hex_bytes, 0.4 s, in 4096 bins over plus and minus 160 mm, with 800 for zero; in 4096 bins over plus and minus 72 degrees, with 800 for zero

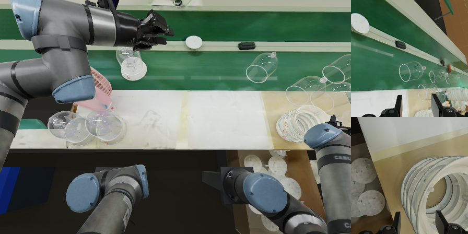R 603 616 123, 8 96 26, 26 -27 93, 49. L -25 339 381, 76 50 42, 58 -81 -9, 41. Camera 758, 1 94 33, 100 -1 0

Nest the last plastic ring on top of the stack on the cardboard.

7F980A3FD80080080073780080080080080080089C
